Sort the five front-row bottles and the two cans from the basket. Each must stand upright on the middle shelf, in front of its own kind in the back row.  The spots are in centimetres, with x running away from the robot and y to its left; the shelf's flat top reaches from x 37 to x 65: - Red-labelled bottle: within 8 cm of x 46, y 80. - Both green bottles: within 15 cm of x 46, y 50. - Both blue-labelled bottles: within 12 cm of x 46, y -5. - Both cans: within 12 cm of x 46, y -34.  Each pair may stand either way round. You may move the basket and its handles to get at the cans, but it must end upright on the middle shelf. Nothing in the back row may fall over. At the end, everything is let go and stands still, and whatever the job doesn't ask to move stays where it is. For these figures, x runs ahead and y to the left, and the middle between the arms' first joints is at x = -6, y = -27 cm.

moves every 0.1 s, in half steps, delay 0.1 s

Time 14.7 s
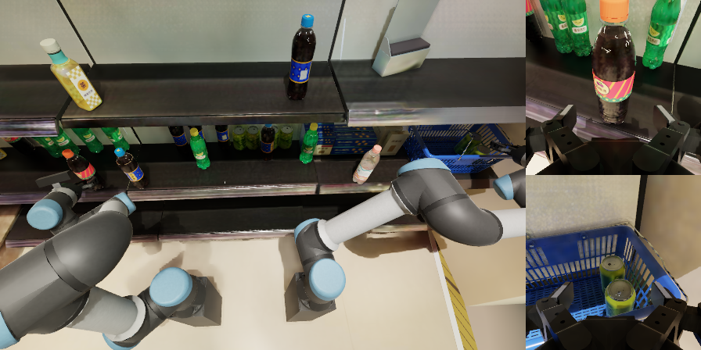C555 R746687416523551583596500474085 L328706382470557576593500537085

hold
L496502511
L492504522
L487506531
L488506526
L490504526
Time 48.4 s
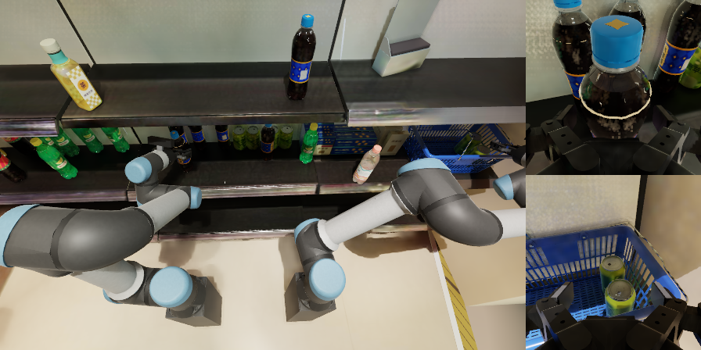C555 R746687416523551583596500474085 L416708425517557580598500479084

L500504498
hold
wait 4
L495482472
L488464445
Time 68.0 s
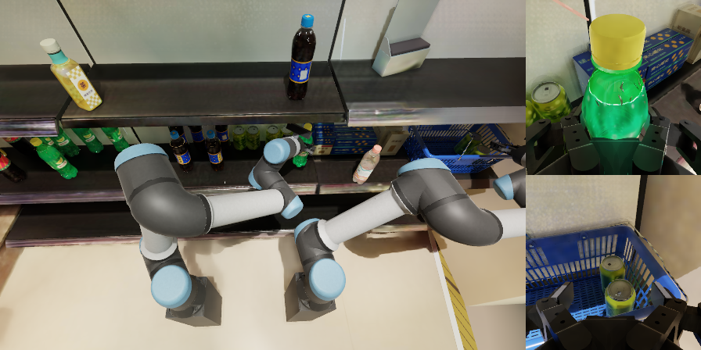C555 R746687416523551583596500474085 L546694422547559566581500442058

L473458460
L488476480
L500490498
L500490498
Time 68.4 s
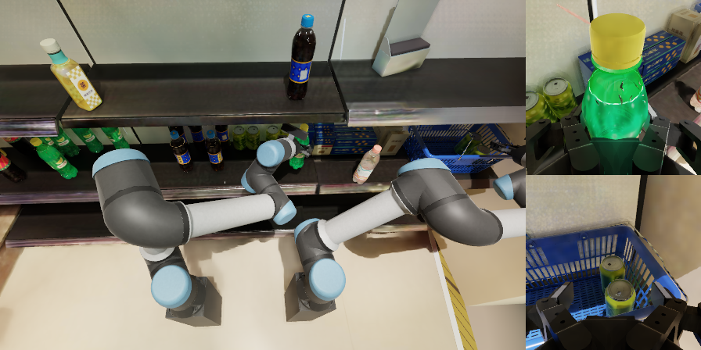C555 R746687416523551583596500474085 L543689417547558566581500442058

L500490500
L500492500
L500494500
L500494500
L500496500
hold
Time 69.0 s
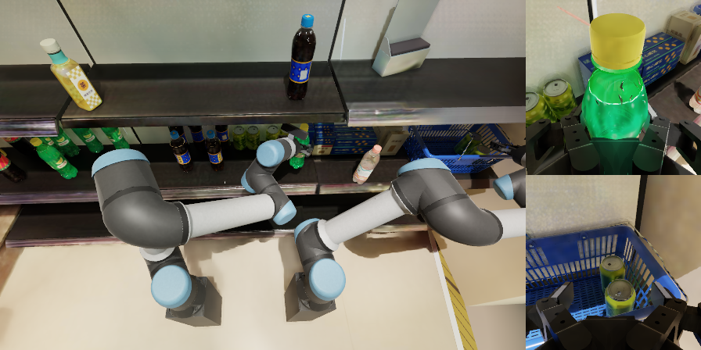C555 R746687416523551583596500474085 L543689417547558566581500442058

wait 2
L478496504
L419494512500496500490
L333492518500492502490
L254498511498488502490
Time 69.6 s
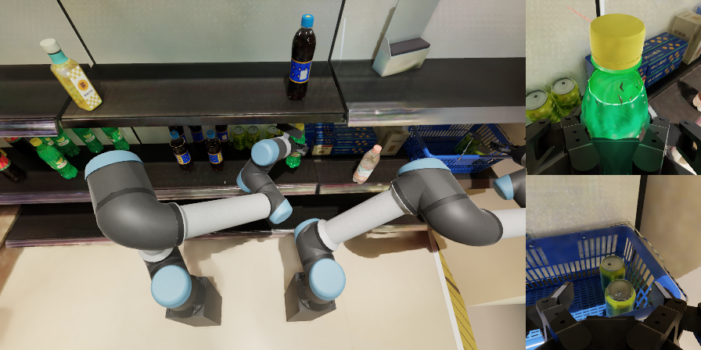C555 R746687416523551583596500474085 L530688418546558567583500444058

L201504488498486502490
L296508484498490500490
L289516458500490500490
L278532430500488500490
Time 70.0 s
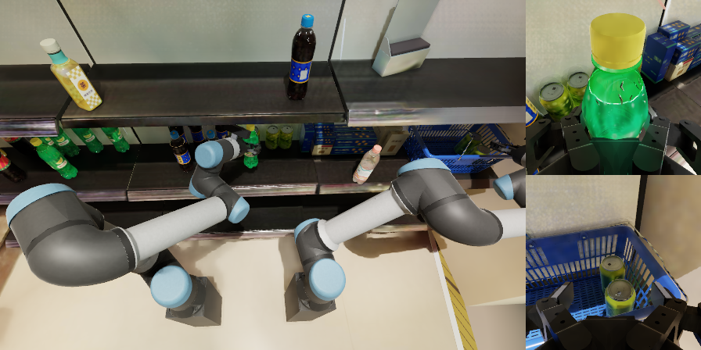C555 R746687416523551583596500474085 L490688416541559570586500449058

L299528434500488500490
L325536419500490500490
L339546405500490500490
L305564372502486500490
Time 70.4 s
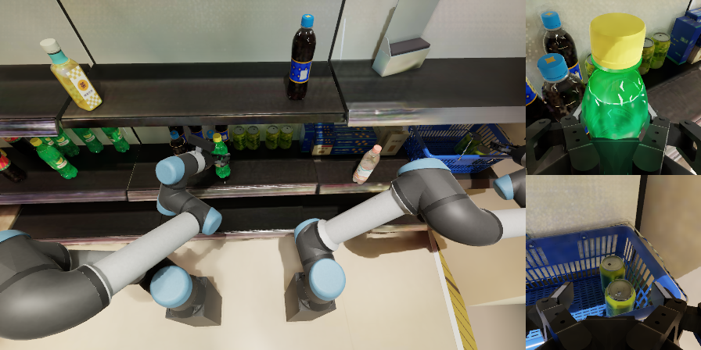C555 R746687416523551583596500474085 L451695401535559573590500456058

L365556394502490500490
L418540429502494500490
L466520468
L492506491
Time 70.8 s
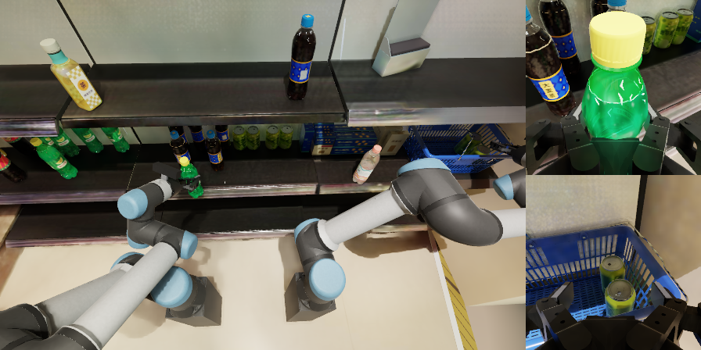C555 R746687416523551583596500474085 L433702386532557576592500461058

hold
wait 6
L493500505498498500490
L472490523498490500490
L440478551500478500490
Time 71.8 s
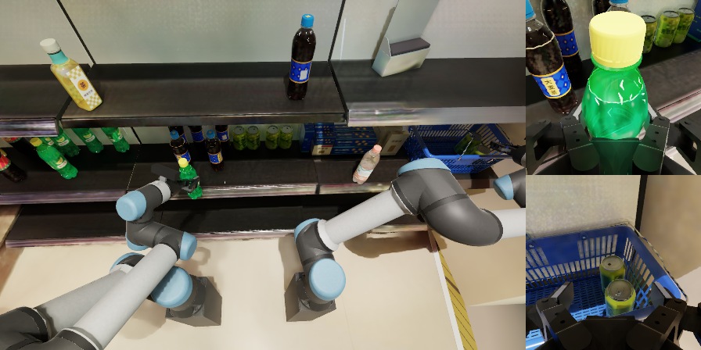C555 R746687416523551583596500474085 L432702387531558575593500462058

L404466578500468500490
L367460597500458500490
L328462606500452500490
L289470607502446500490
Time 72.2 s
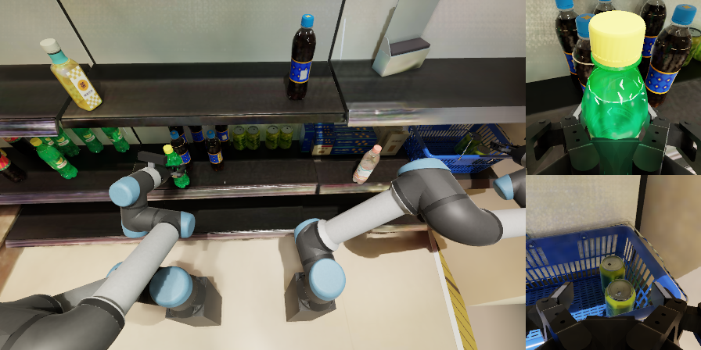C555 R746687416523551583596500474085 L410696402512558580599500485058

L255482597502444500490
L231496576502442500490
L220510548502444500490
L219522522502448500490
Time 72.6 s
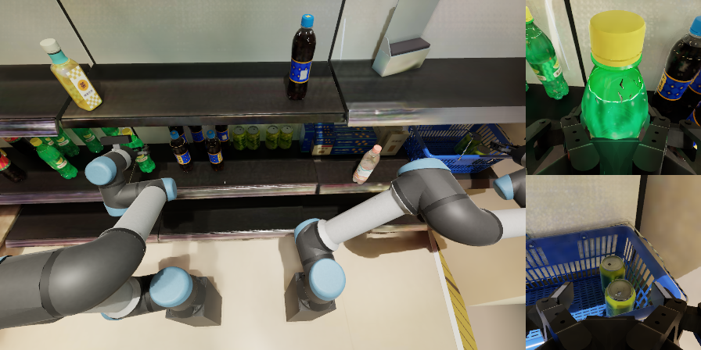C555 R746687416523551583596500474085 L365696417484558580598500520058

L237530496500452500490
L271534480500460502490
L324530470500470502490
L386520478502482502490
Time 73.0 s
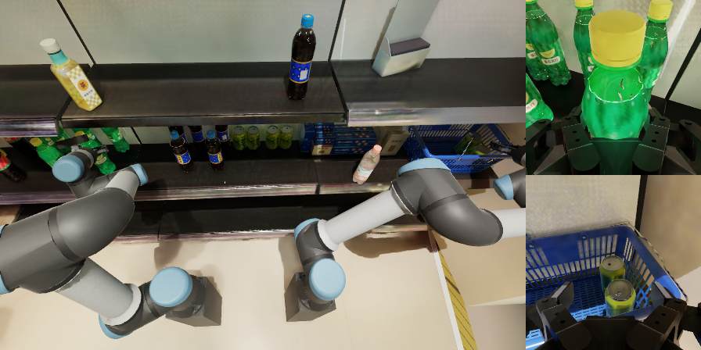C555 R746687416523551583596500474085 L322702414463558573589500545058

L449506489502492500490
L486498500
L498496502
L498494502
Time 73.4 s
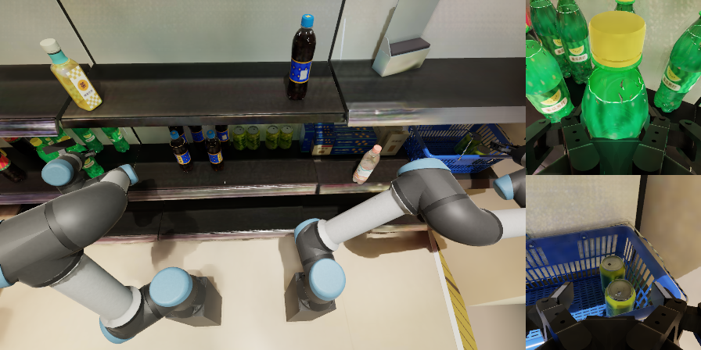C555 R746687416523551583596500474085 L316703413461557572588500548058

L498496502
L498496502
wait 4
L500512500
L500524500
L500534500
L500524498
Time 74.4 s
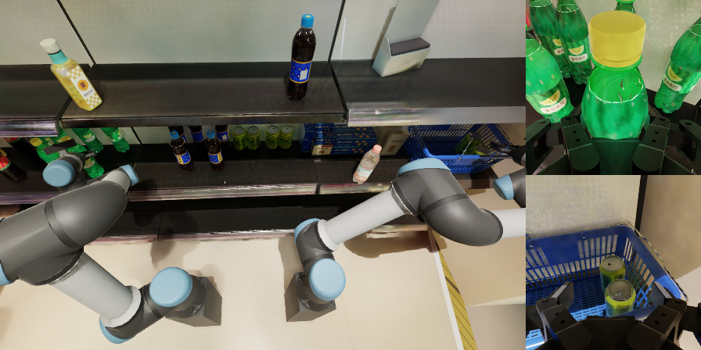C555 R746687416523551583596500474085 L316706413461557572588500548058

L502520498
L502516498
L502516498498500500527
L502510498498500500527
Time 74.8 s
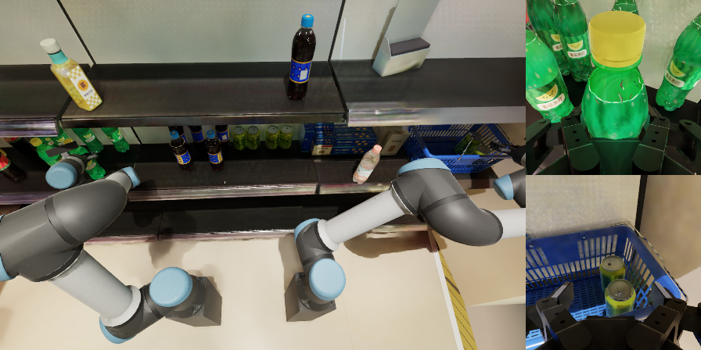C555 R746687416523551583596500474085 L316708413461557572588500548058

L502508498498500500527
L504506497500500498520
L504508497500500498508
L502506500
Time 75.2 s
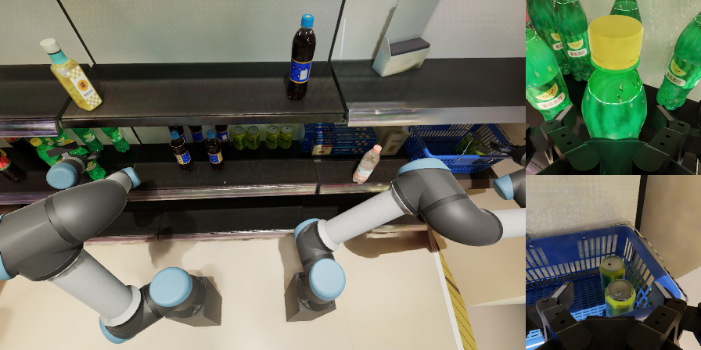C555 R746687416523551583596500474085 L316708413461557572588500548085

hold
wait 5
L514484475
L526466453
L537450434
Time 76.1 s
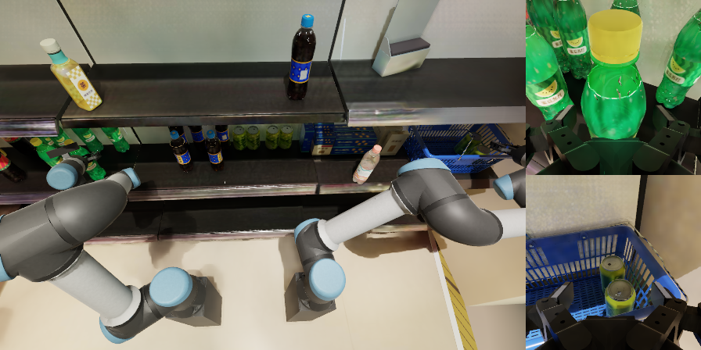C555 R746687416523551583596500474085 L318707410461558572588500548085

L535448435
L535448433
L535448433
L522464455
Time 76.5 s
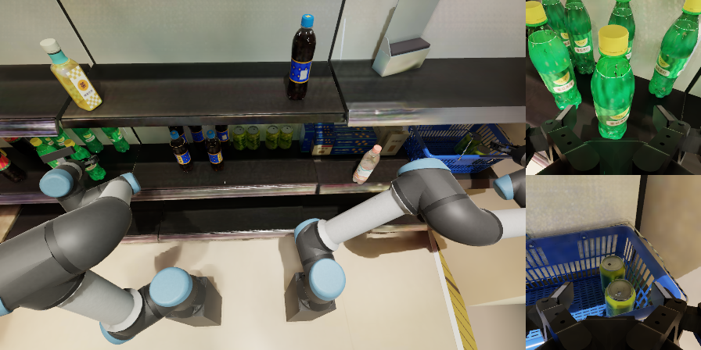C555 R746687416523551583596500474085 L324698398461558572588500548085

L510482478
L499496496
L498496498
L498496498
L498496498
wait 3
R511514514494502501500
R532542545483506505500
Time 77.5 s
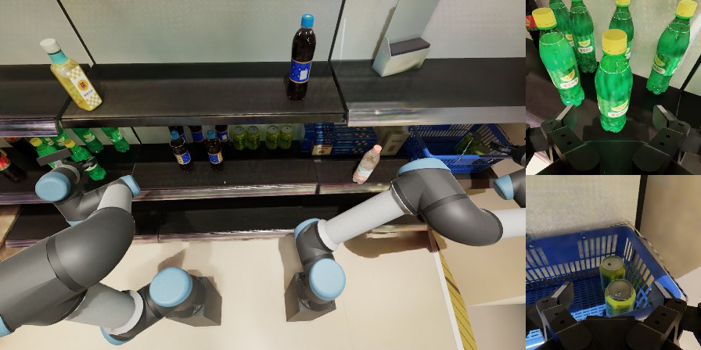C555 R747688416523551583596500473085 L325696395461558572588500548085

R548566573471512507500
R541564568471512507500
R519538539483508505500
R504514511
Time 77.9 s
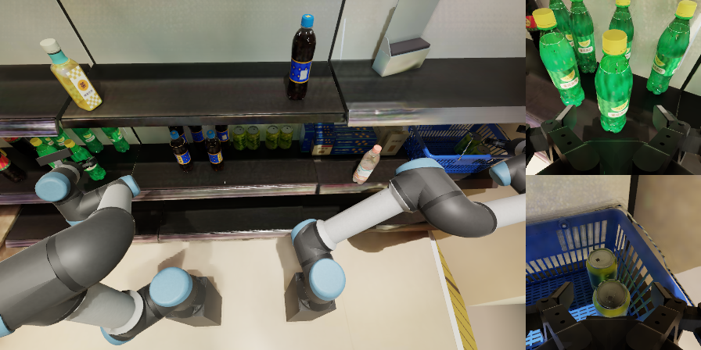C555 R753697426526564572594499467085 L325696395461557572588500548085

R500504502
R500502502
hold
hold
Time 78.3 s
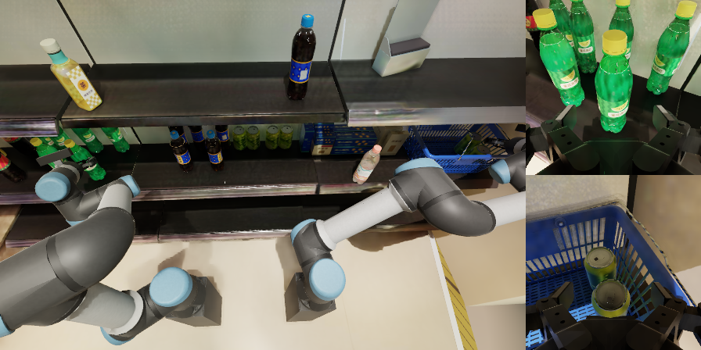C555 R754697427526564572594499467085 L325696395461557572588500548085

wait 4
R499512506498498500500
R500522512494498501500
R501530518490500502500
R503526516490500502500
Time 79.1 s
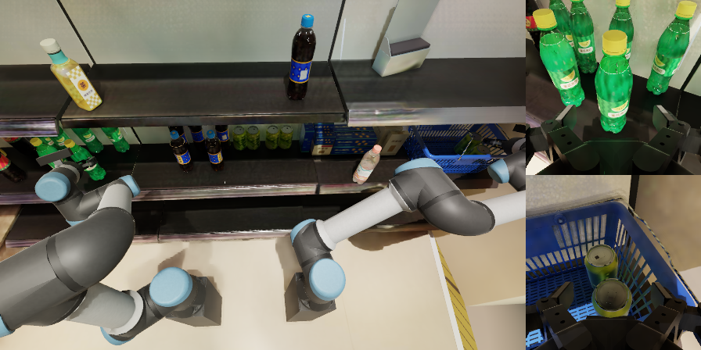C555 R754701428524567570595499468085 L325696395461557572588500548085

R502526514490500502500
R504528513492500501500
R503530516491502504500
R502528514492502503500
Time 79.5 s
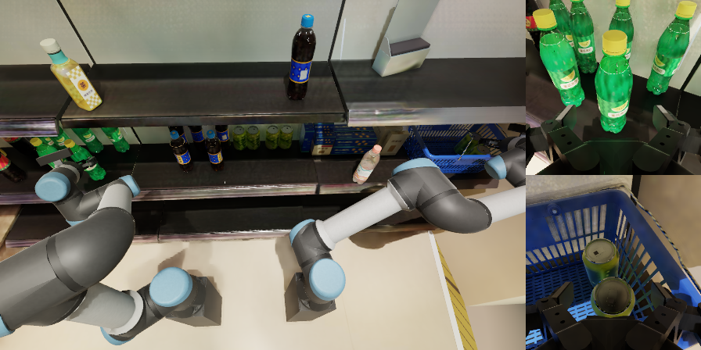C555 R754705431524571567595499467085 L325696395461557572588500548085

R502528512491502504500
R504530509491504504500
R504532511489504504500
R504530509491504504500
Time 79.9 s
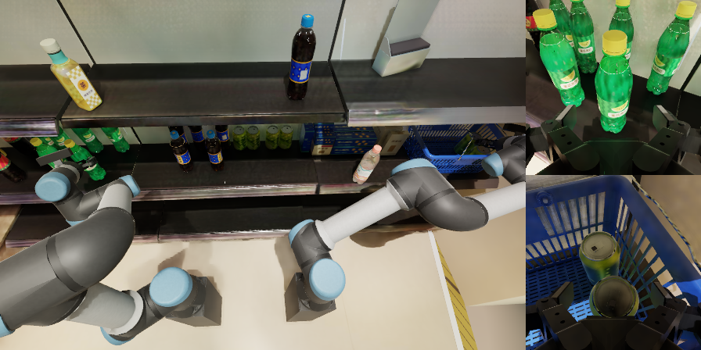C555 R755711433523575562594500465085 L325696395461557572588500548085

R503530508489504504500
R505532503487506506500
R505534503483508507500
R504528501487506504500
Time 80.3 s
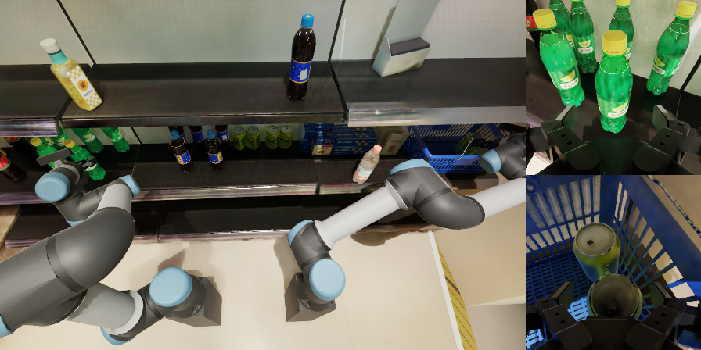C555 R755715435522580555593500463085 L325696395461557572588500548085

R504532497483508507500
R503534493481508509500
R503536493481508509500
R503528493487506506500
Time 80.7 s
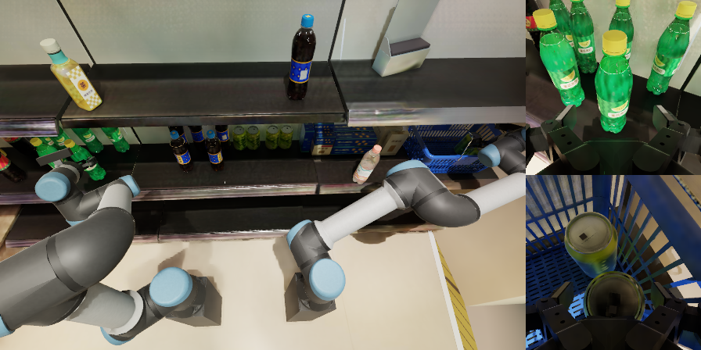C555 R755720435521586546591500459085 L325696395461557572588500548085

R503522493491504506500
R501516494495504505460
R501514494498502502460
R501510494500502500460
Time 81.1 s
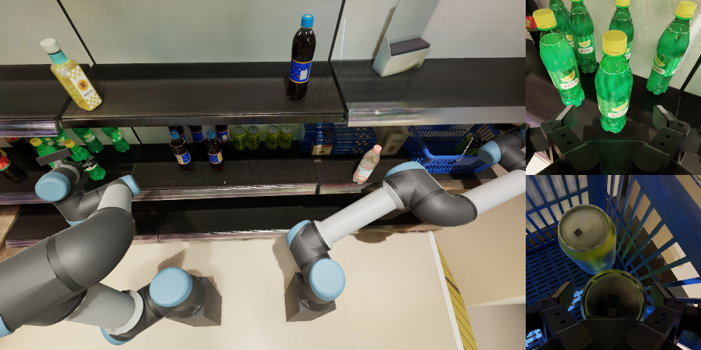C555 R755722435520588543590500457070 L325696395461557572588500548085

R503506493498500500460
R503502493498500500460
R503502495498500500460
R502502498500502500460
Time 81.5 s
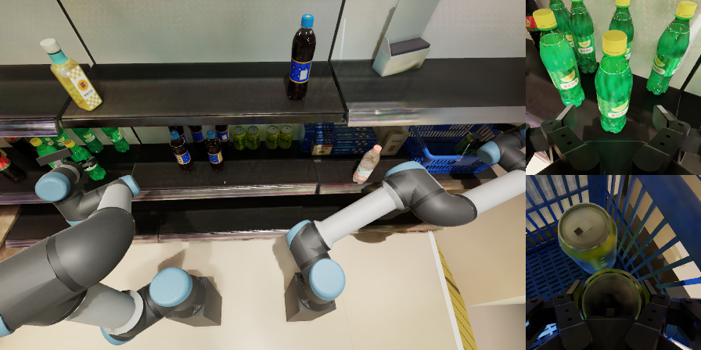C555 R755722434520588542590500457063 L325696395461557572588500548085

R501502496
R501502496
R501502496
R501502496
